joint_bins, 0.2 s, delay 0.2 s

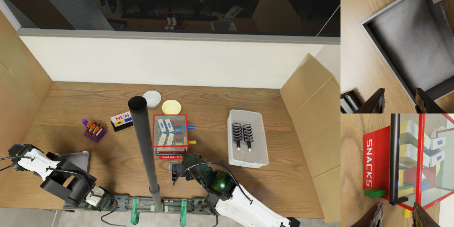R joints 55 36 41 -49 17 -56, 168 -103 202, 63 38 -67, 71 6 70, 29. L joints 65 82 62 -61 6 -4, 127 487 120, 14 8 -99, 93 -35 11, 30. Camera -112 -36 1008, 54 0 -84, 3 -100 2

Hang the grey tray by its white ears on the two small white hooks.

129 127 128 127 129 129 83 125 134 126 131 126 109 82
